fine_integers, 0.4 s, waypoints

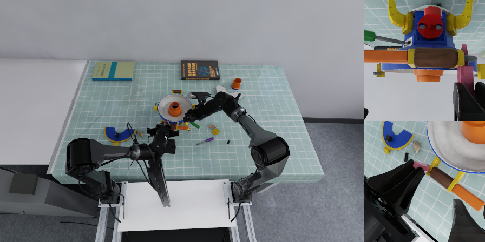R 281 -52 210, 11 60 -79, 42 -75 -51, 24. L 273 55 173, 86 -9 -50, 10 99 0, 14. Camera -194 -8 968, 52 -2 -85, -1 -100 2
28113,-5209,21032,-24664,-5010,-3129,2437,27251,5549,17331,1051,20935,-662,1351

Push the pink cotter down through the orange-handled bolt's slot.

28115,-5214,21066,-24666,-5022,-3108,2483,27212,5528,17332,1038,20885,-789,2658
